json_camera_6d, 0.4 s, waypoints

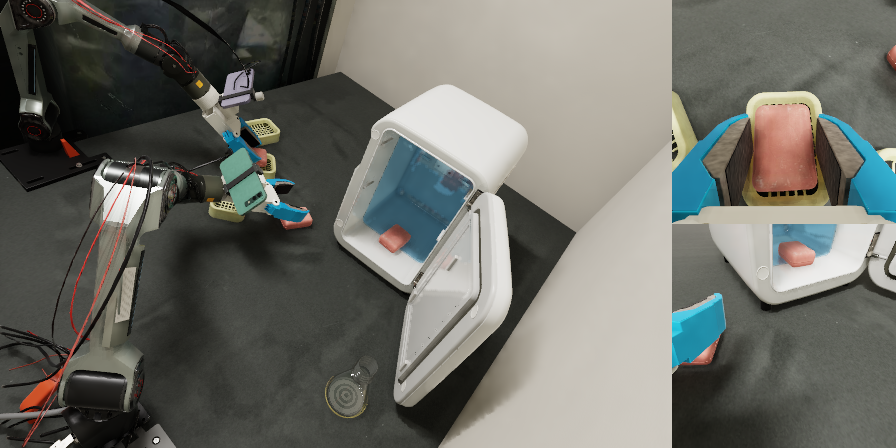R -101 -57 1041, 71 10 69, 42 73 -54, 85. L -226 -200 1150, 47 55 69, 12 74 -66, 54. Camera 786, 27 -67 -69
{"right": {"position": [-0.101, -0.057, 1.041], "rotation": [0.559, -0.676, -0.481, 0.422, 0.731, -0.537], "gripper": 0.085}, "left": {"position": [-0.226, -0.200, 1.150], "rotation": [0.877, -0.391, -0.281, 0.117, 0.739, -0.664], "gripper": 0.054}}

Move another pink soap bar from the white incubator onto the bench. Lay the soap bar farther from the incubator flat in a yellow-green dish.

{"right": {"position": [-0.066, -0.010, 1.004], "rotation": [0.539, -0.707, -0.458, 0.491, 0.706, -0.511], "gripper": 0.084}, "left": {"position": [-0.220, -0.195, 1.152], "rotation": [0.863, -0.411, -0.295, 0.120, 0.733, -0.669], "gripper": 0.041}}
